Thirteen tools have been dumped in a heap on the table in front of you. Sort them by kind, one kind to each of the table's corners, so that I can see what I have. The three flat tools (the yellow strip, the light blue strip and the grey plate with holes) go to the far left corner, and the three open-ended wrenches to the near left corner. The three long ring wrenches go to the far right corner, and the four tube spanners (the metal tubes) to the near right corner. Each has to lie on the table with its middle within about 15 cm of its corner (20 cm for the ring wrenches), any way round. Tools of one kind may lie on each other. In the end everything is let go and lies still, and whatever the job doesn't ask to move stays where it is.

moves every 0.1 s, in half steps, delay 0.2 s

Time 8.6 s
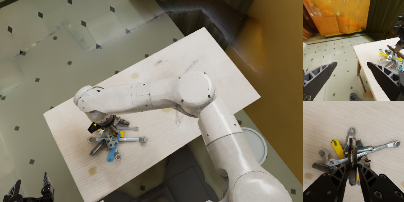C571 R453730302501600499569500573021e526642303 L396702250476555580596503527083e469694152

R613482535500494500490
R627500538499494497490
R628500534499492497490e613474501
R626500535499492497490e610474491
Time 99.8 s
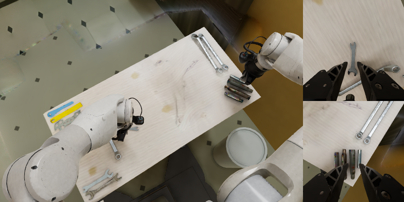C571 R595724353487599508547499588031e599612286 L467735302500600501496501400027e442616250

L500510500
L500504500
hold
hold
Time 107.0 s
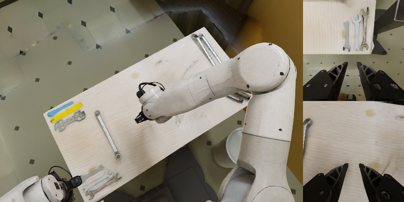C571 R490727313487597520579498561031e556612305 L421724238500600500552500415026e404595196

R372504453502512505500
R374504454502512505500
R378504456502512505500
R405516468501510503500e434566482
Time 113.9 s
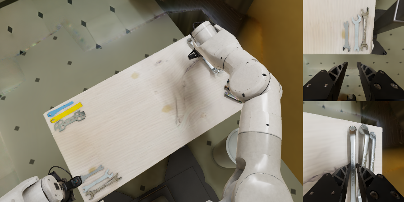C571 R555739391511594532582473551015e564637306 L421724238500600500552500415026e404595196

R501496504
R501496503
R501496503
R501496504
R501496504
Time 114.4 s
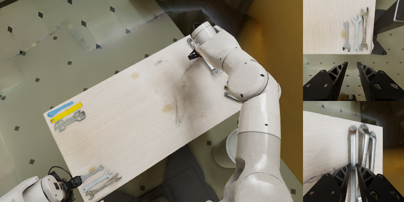C571 R556740391512594532582473551015e564638306 L421724238500600500552500415026e404595196

R501496503
hold
hold
hold
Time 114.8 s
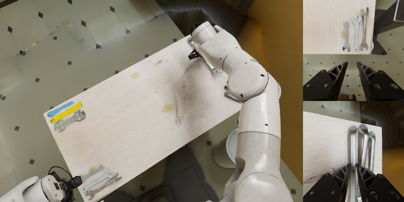C571 R556739391512594532582473551015e564638306 L421724238500600500552500415026e404595196

hold
R501498503500502500514
R500498500500500500509
R500498500501500498507
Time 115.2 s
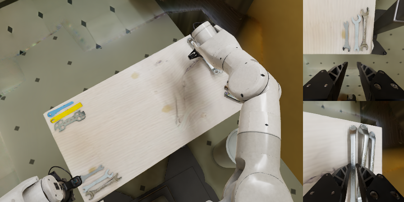C571 R556739391512594532582473550016e564638306 L421724238500600500552500415026e404595196

R498498499
R498482499
R498466499
R501438503
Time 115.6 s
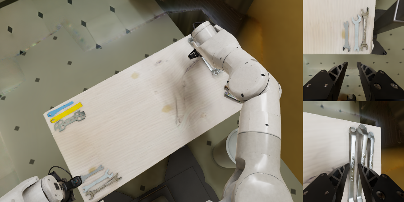C571 R556738391512594532582472550024e564637306 L421724238500600500552500415026e404595196

R500420500
R497420503502500501526
R497430501501498503526
R500448500500498500514e504456495
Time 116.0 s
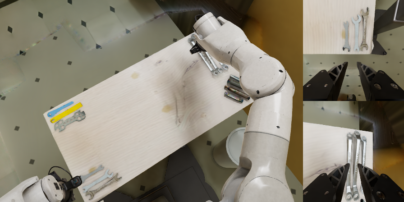C571 R556728391513594532582472550024e568630306 L421724238500600500552500415026e404595196

R500460500e494462498
R502472501
R500482500
R501492498
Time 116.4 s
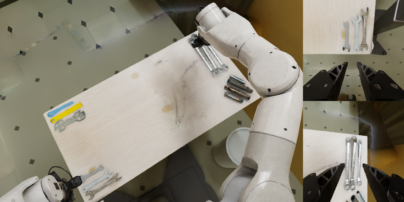C571 R556716392512594533582472550049e571622305 L421724238500600500552500415026e404595196

hold
hold
hold
hold
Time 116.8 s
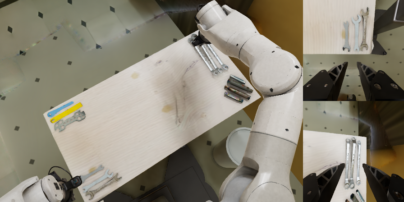C571 R555714392512594533582472551049e571620305 L421724238500600500552500415026e404595196

hold
hold
hold
hold
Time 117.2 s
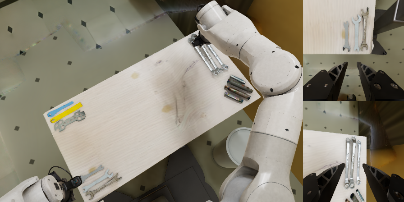C571 R556714391512594533582472551049e571620305 L421724238500600500552500415026e404595196

hold
hold
hold
hold
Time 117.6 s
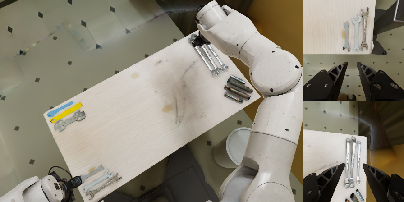C571 R556714391512594532582472551049e571620305 L421724238500600500552500415026e404595196

hold
hold
hold
hold
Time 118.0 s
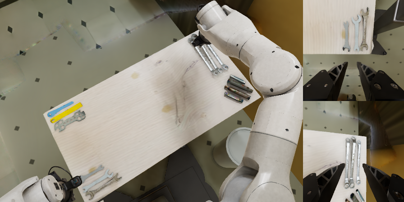C571 R556714391512594533582472551049e571620305 L421724238500600500552500415026e404595196

done
